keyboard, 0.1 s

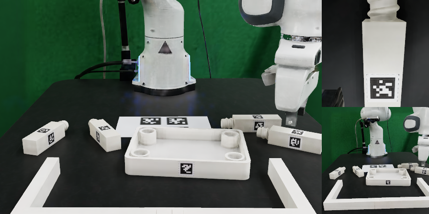R 260 250 709, 0 100 0, 51 0 86, 54. Camera 315, 0 31 95, 100 0 0

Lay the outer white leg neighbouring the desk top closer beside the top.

> f14
